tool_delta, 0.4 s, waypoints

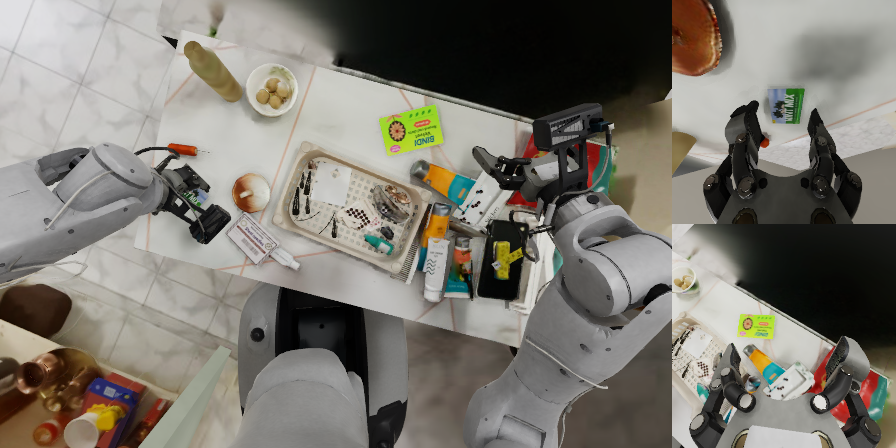R 274 530 104, -26 58 77, 95 1 31, 121. L -302 683 19, 0 100 0, -70 0 -72, 62. Camera 705, 0 100 -7, 100 0 0

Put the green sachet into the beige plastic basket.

L499500510500500500499
